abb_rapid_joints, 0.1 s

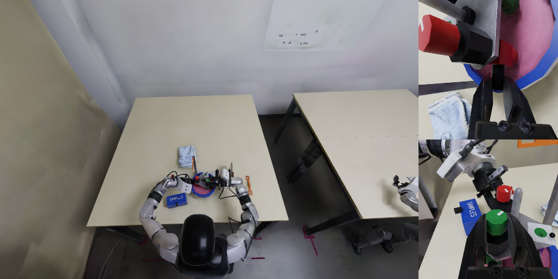R joints -56 -39 32 29 53 8 68, 337 -18 168, 9 100 -4, 99 -9 -6, 21. L joints -73 61 -71 26 -19 -28 -45, 361 77 105, 32 -69 -65, -72 27 -64, 13. Camera -65 -41 1072, 62 1 -79, 0 -100 -2
T_ROB_R: MoveAbsJ [-56.2,-38.6,31.7,29.1,52.7,7.5,67.9], vmax, fine, tool0;
T_ROB_R: g_MoveTo 21.0;
T_ROB_L: MoveAbsJ [-73.1,60.5,-70.7,26.5,-19.4,-28.0,-44.6], vmax, fine, tool0;
T_ROB_L: g_MoveTo 13.4;

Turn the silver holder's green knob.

T_ROB_R: MoveAbsJ [-56.2,-38.6,31.7,29.0,52.9,7.8,67.9], vmax, fine, tool0;
T_ROB_R: g_MoveTo 35.8;
T_ROB_L: MoveAbsJ [-73.1,60.7,-70.7,26.5,-19.4,-28.1,-44.6], vmax, fine, tool0;
T_ROB_L: g_MoveTo 0.0;
